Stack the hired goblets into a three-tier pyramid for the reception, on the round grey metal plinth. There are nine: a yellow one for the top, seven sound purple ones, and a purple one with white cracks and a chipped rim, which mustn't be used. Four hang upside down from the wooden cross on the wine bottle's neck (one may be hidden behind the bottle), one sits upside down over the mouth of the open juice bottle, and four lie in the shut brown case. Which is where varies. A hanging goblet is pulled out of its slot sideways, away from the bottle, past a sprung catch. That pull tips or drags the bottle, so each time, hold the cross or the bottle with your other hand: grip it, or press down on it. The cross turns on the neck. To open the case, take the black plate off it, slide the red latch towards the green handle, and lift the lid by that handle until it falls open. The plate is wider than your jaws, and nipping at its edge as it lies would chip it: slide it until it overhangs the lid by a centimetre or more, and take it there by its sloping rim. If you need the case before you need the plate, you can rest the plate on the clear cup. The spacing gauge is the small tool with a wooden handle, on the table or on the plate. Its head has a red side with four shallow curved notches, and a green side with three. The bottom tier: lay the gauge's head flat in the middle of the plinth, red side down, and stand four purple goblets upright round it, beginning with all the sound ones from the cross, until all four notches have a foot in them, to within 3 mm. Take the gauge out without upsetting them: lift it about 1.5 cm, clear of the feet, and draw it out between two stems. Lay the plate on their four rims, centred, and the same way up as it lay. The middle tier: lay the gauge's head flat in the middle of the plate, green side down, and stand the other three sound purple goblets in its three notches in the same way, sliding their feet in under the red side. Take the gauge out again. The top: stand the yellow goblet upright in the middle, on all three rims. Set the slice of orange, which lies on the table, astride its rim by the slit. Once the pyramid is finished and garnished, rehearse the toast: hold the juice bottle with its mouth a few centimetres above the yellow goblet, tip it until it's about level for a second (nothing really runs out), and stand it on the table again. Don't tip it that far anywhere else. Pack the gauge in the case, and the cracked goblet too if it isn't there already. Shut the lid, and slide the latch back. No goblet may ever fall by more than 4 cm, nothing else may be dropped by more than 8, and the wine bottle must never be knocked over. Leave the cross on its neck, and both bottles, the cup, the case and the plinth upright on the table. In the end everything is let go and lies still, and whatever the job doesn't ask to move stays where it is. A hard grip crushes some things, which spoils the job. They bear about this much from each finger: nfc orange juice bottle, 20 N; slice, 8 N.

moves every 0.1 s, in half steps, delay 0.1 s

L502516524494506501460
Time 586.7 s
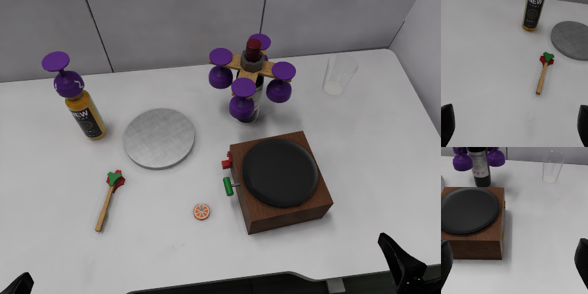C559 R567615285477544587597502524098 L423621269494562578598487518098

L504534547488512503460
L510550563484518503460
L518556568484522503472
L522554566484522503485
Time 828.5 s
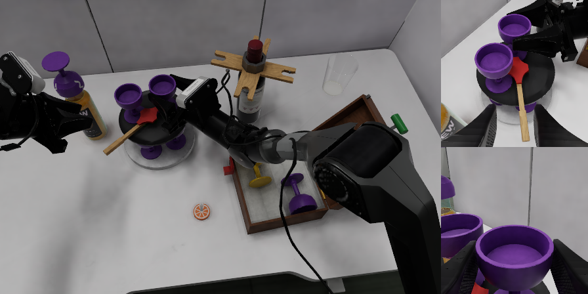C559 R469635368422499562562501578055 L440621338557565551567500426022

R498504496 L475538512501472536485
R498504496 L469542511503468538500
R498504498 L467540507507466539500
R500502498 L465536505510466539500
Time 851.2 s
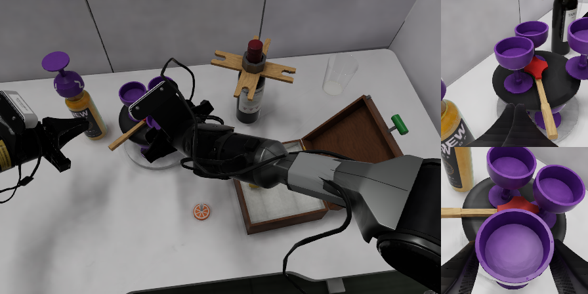C559 R472633344454563563575489565055 L436632342565540565568508427000

R473474508498508524490
R481474506503504516490
R488474505505502511490
R489476505505500509490
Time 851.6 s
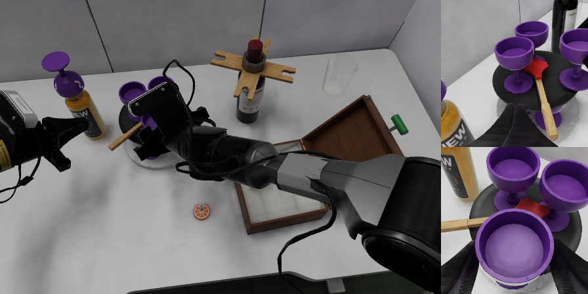C559 R469635345452561563579498561055 L436632342565540565568508427000

R489480505505500507490
R491484505505500507490
R494482503505500507490
R494482503506500505490
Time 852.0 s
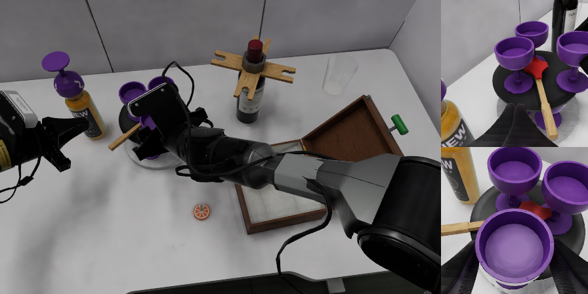C559 R468636345451560564579499561055 L436632342565540565568508427000

R496480502
R498480502
R498480502
R498482502
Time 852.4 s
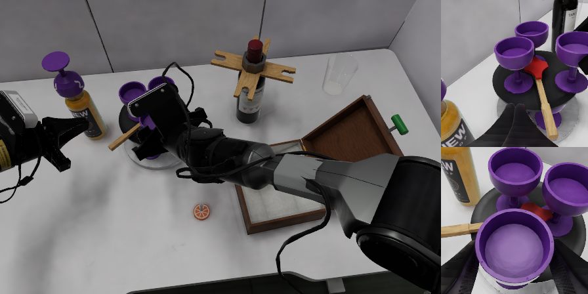C559 R468636345451559564579499561055 L436632342565540565568508427000

R498482502
R498484500
R498486500
R500486500
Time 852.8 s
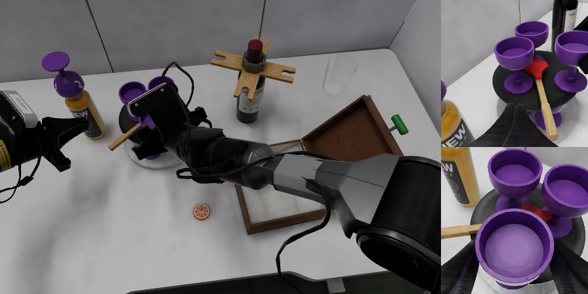C559 R468636346451559564579499561055 L436632342565540565568508427000

R500488502
R500488502
R500492502
R500494502
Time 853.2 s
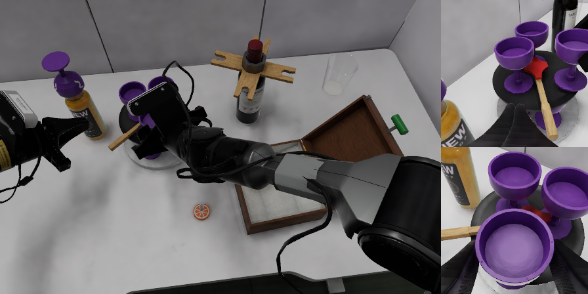C559 R468635346451558564579499561055 L436632342565540565568508427000

R500496500
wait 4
R498502504498500502490
R497504508498502502490
R497506512
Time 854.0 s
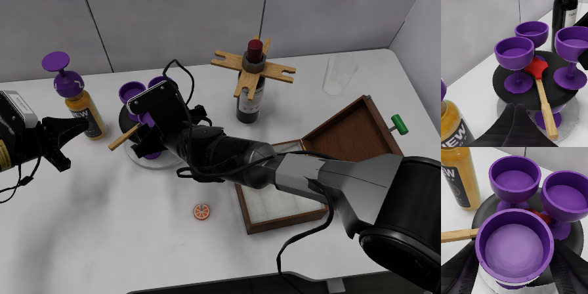C559 R468634346450558565579499561055 L436632342565540565568508427000

R497512512496502500490
R499520514
R501522514496504498490
R503524514496504498490
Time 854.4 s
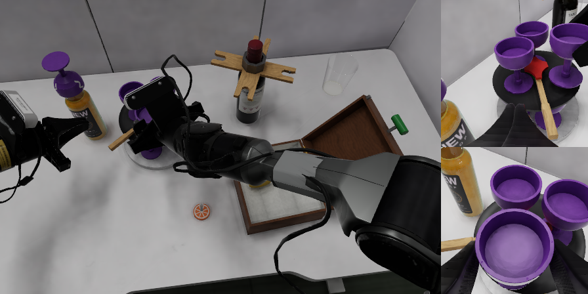C559 R466633347450557565579501561055 L436632342565540565568508427000

R503522514
R503522516
R503522516
R503520512
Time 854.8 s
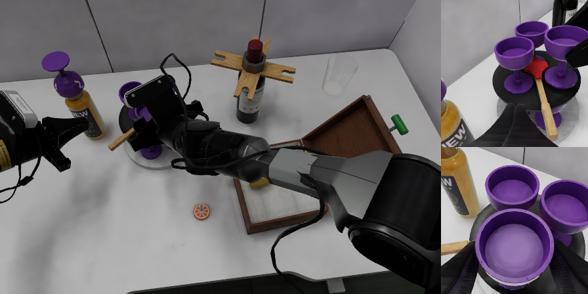C559 R466634349450557565580501560055 L436632342565540565568508427000

R503518506
R502516504
R502516502
R502516502
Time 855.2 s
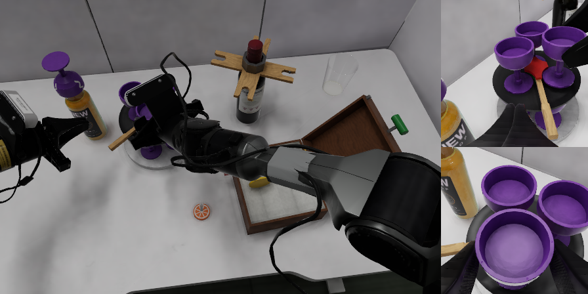C559 R466634350451557565580501560055 L436632342565540565568508427000

R502514502
R502510502
R500504500
hold
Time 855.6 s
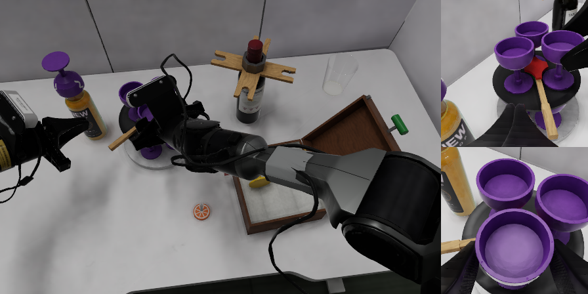C559 R466636350452559565581501559055 L436632342565540565568508427000

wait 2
R498502500
R498502504
R497502506
R499502508
R499502508
R499502506
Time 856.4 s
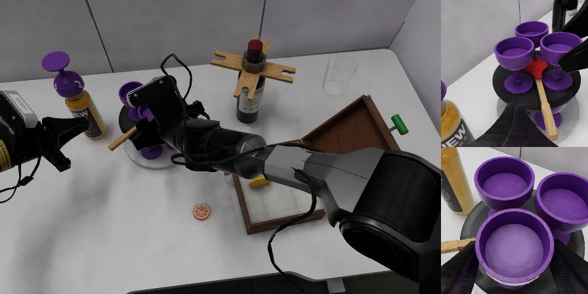C559 R466637351452559565580501559055 L436632342565540565568508427000

R498502504
R498504504
R500504504
R500504502
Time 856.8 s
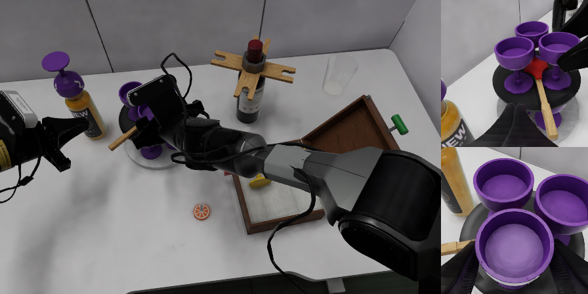C559 R466637351451559565580501559055 L436632342565540565568508427000

R500504502
R500504502
R500504502
hold
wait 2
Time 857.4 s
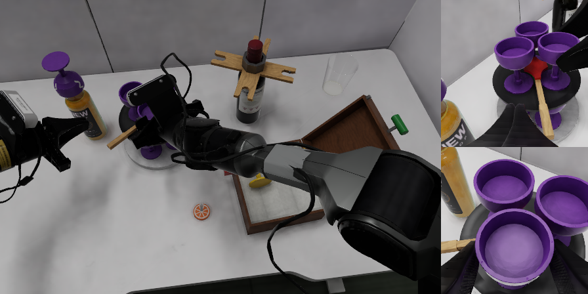C559 R466637352451558565580501560055 L436632342565540565568508427000

hold
R502502500500502498516 L511510507507492513536
R502502500500502498516 L523520516514484523536
R502502500500500500511 L520526520515476534525
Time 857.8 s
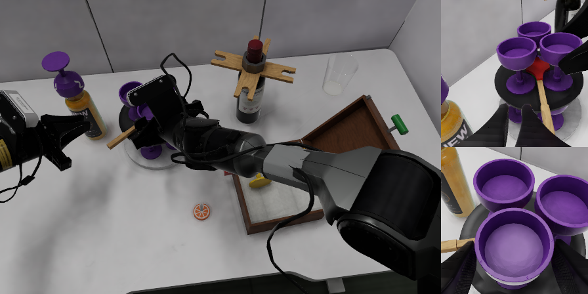C559 R466638352451559565580501560064 L436633343563540567569511429020

R502496500 L510526521513472537506
R503488492 L492522519509468539500
R506486482 L482520516504468541500
R512478475500498500500 L475518508496468540500
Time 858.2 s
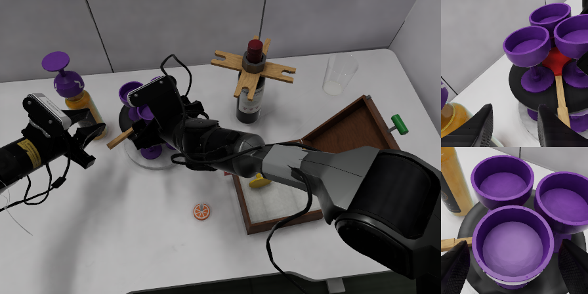C559 R466638352452559565580501559070 L438636348544545578575530441035

R519474470 L470518501492468539500
R529470467496494502500 L467522489483470537500
R537472465491492505500 L468526481477472534500
R537476467489488511500 L472526471471478528500
